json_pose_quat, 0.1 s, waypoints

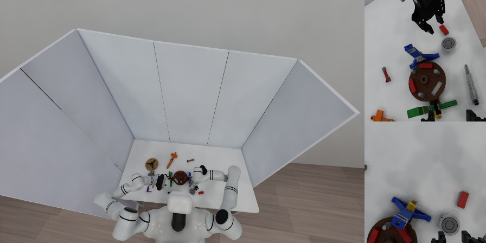R 257 -106 139, 5 3 -100, -86 -50 -5, 33. L 284 117 183, 25 -41 -88, -90 24 -37, 57. Camera -51 -41 1334, 63 2 -77, 2 -100 -2
{"right": {"position": [0.257, -0.106, 0.139], "rotation": [0.024, -0.866, 0.500, -0.013], "gripper": 0.033}, "left": {"position": [0.284, 0.117, 0.183], "rotation": [0.019, 0.567, -0.786, 0.247], "gripper": 0.057}}

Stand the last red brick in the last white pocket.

{"right": {"position": [0.237, -0.139, 0.121], "rotation": [0.016, -0.824, 0.567, -0.004], "gripper": 0.032}, "left": {"position": [0.284, 0.118, 0.182], "rotation": [0.019, 0.569, -0.785, 0.247]}}
